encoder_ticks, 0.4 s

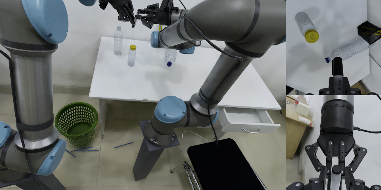R joints -98 -91 -130 15 146 -49, 488 -287 1083, 63 75 -21, 75 -50 44, 32. L joints -115 -115 -77 -60 51 -79, 530 -273 1029, -1 -66 -75, 75 -50 43, 15. Camera -332 0 1478, 58 -29 -76, -28 -95 15
927,1013,565,2222,3708,1494,32,741,742,1172,1368,2633,1146,15

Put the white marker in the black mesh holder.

932,1009,567,2226,3704,1498,0,741,742,1172,1368,2633,1146,3
